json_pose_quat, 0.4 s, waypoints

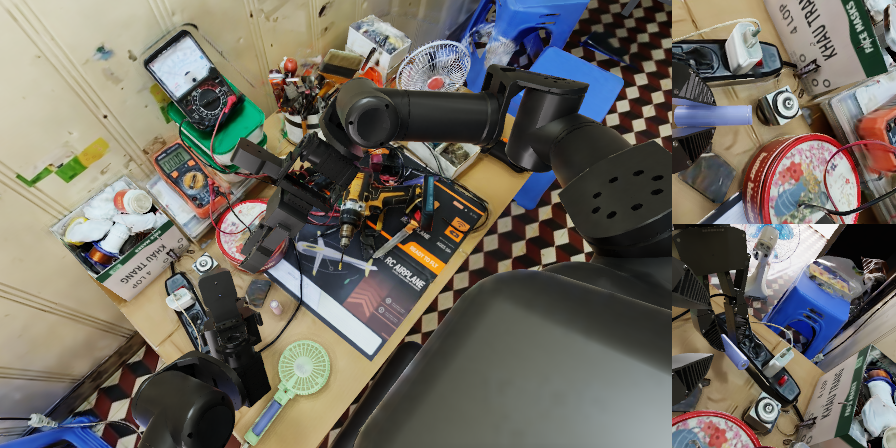R 416 -55 179, 18 77 -62, 57 -59 -57, 37. L 426 31 80, 59 -20 -78, -50 -85 -17, 18. Camera 160 28 856, 24 -31 -92, -80 -60 0
{"right": {"position": [0.416, -0.055, 0.179], "rotation": [0.386, -0.867, -0.236, -0.207], "gripper": 0.037}, "left": {"position": [0.426, 0.031, 0.080], "rotation": [0.008, 0.903, -0.274, 0.332], "gripper": 0.018}}

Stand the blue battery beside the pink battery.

{"right": {"position": [0.420, -0.028, 0.172], "rotation": [0.385, -0.868, -0.237, -0.207], "gripper": 0.038}, "left": {"position": [0.412, 0.029, 0.103], "rotation": [0.107, 0.845, -0.280, 0.443], "gripper": 0.000}}
